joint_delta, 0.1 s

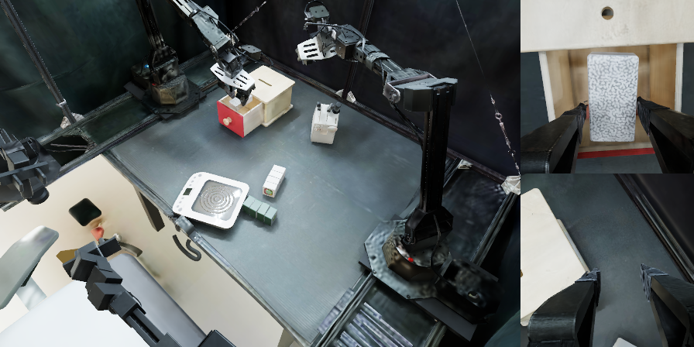R joints -29 27 -21 0 40 0, 300 91 192, 32 60 -73, 88 -47 1, 31. L joints 3 -9 34 19 65 -96, 74 192 110, 28 0 -96, 1 -100 0, 38. Camera -522 -440 794, 47 42 -77, 68 -74 1

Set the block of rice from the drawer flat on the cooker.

R500500500500500500499 L478483459492542540488
